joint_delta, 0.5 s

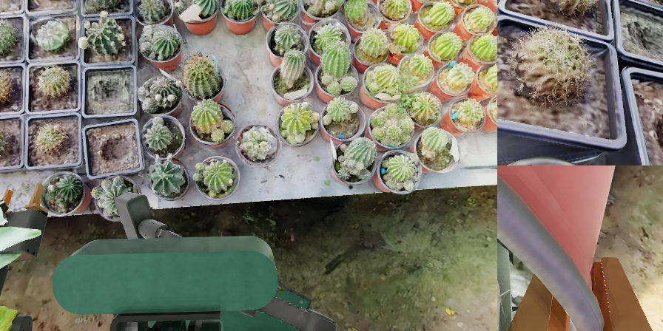R joints 158 -136 36 30 -2 -41 -47, 296 251 97, 21 58 -79, -88 -24 -41, 5. L joints -87 -98 105 -139 22 24 -23, 345 424 241, 92 -1 -38, 10 -95 28, 72. Camera 222 -56 1101, 19 -1 -98, -2 -100 0

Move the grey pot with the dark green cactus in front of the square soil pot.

R503499500484502513500495
